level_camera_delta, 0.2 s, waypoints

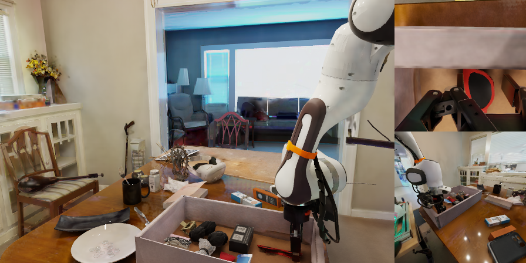R 299 518 723, 6 100 -3, -38 0 -93, 51. Camera 539, 0 19 98, 100 1 0

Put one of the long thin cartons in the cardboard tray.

R502499501500500500499
